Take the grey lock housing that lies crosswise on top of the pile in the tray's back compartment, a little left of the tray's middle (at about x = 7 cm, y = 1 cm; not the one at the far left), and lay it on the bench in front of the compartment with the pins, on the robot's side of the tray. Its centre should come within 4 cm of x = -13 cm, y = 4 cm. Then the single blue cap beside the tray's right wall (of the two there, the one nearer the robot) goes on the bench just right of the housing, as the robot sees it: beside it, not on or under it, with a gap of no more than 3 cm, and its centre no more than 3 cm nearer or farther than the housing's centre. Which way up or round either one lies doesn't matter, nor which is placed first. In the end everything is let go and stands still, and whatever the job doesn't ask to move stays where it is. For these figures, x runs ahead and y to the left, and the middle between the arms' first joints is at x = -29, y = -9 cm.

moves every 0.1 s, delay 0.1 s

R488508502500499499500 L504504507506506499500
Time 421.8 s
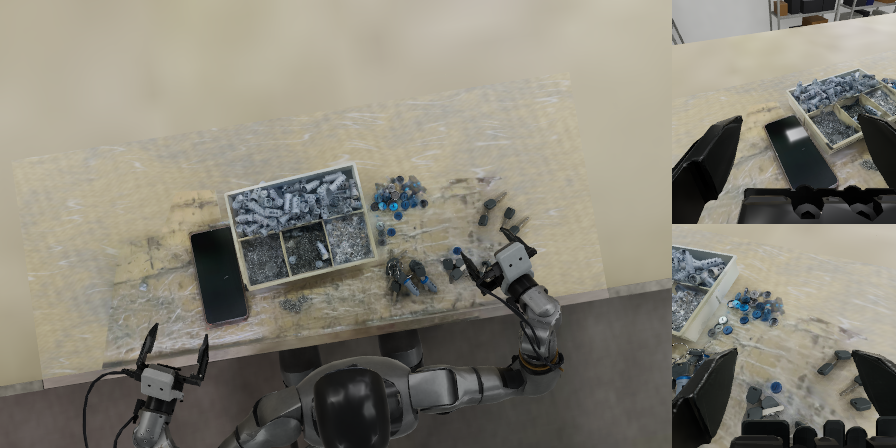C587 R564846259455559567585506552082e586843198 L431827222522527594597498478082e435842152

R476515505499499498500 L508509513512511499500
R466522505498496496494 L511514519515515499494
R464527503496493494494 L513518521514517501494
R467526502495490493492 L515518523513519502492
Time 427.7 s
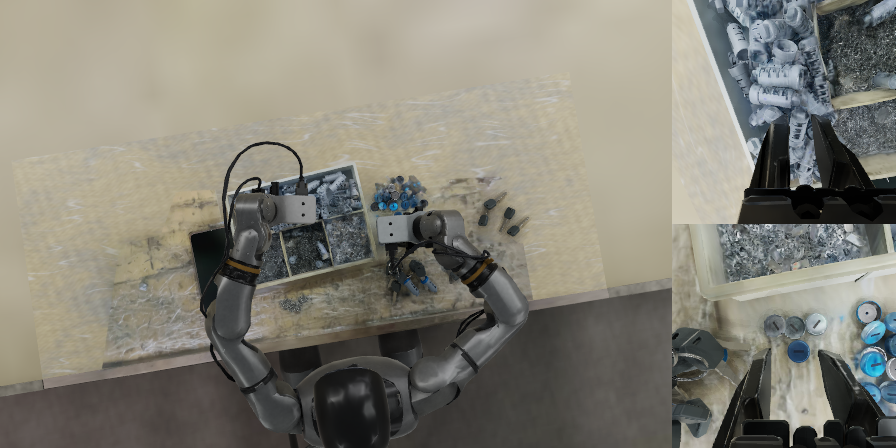C587 R525878263456589494494503600033e573837229 L471861273520598503502503400015e453818227

R496499502503499501500 L500503500
R496499502 L500504501
R496500502 L500507501
R496499503 L500507501
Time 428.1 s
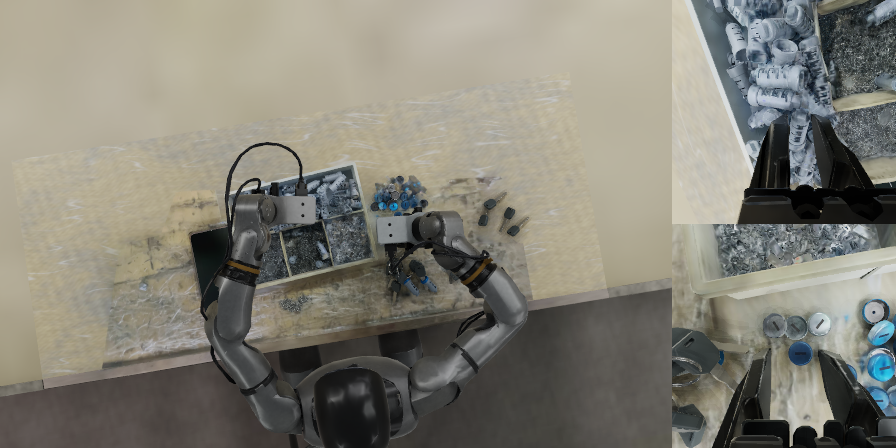C587 R525879263456590495494503600033e573837229 L471862273520598504502503400015e453817226

R496499502 L500509501
R496501502e499497501 L500512501
R497501502 L500511501
R497501501 L499511501
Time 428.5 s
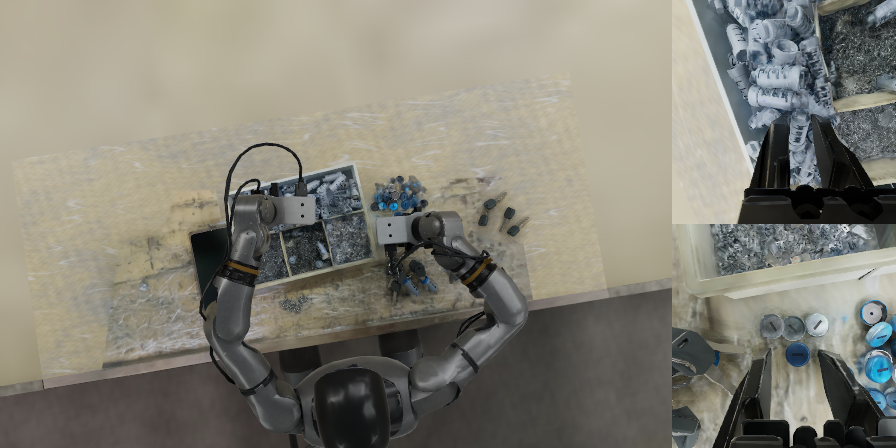C587 R525880263456590496493501600033e573837229 L471863273521598505502505400015e452817226

R497501500 L500508498
R497500500 L500506498
R497500500 L500506499
R497500500 L500506499
R497500500 L500506499
R497500500 L500506499
R497500500 L500506498
R497500500 L500506498
R497500500 L500506498
R497500500 L500506499
R497500500 L500506499
R498500500 L500506499
R497500500500500500468 L500506498498500501487
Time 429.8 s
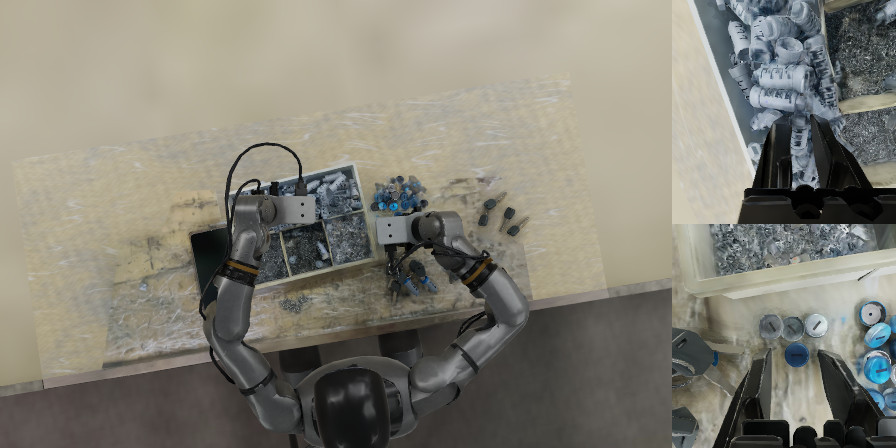C587 R525880264455589496493500600033e573837229 L471863274521598506502505400013e452818226

R497500500500500500468 L500506498498500501487
R498500500499500500481 L500506499498500501488
R498500500499499500485 L500506499498500501488
R497500500500499501485 L500506498498500501488
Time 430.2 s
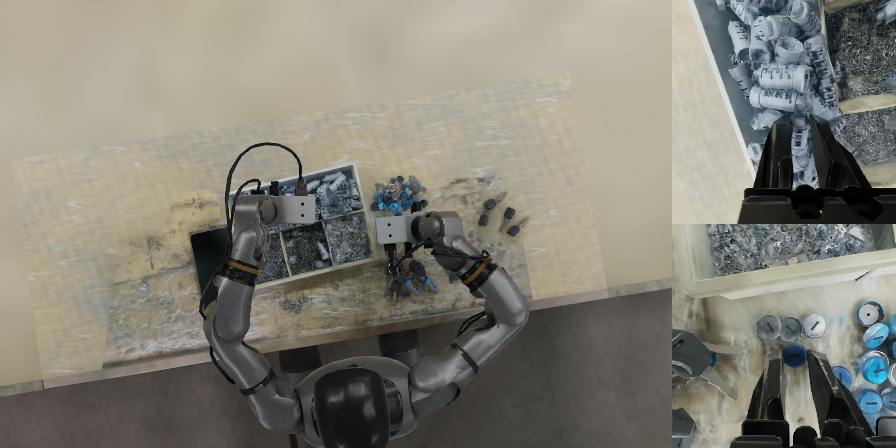C587 R525880264455589497493500600016e573837229 L471863274521598506502505400013e452818226

R497500499500499501485 L500506498
R498497499 L499501499
R500495498 L499496500
R500487499 L497489499
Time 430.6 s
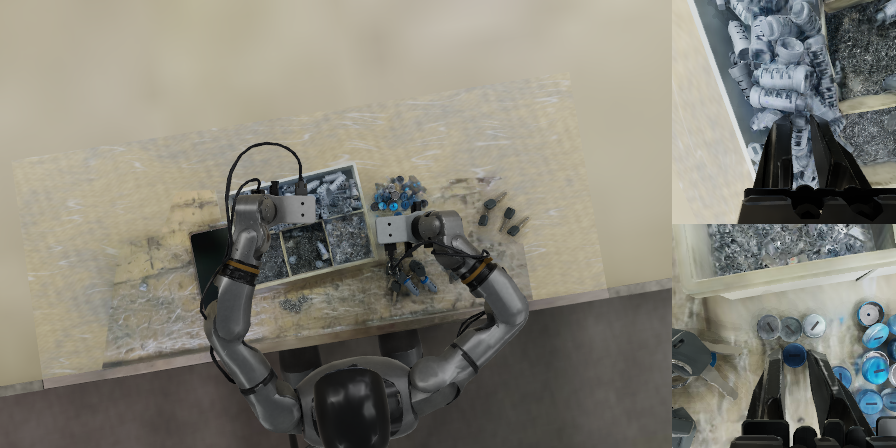C587 R525880264455589497493500600016e573836229 L471863274520598505503505400013e452817226

R499478500 L496482499
R496466498 L496468493504499499490
R496458496 L496457488509498499490
R496468496 L499468489508499499490
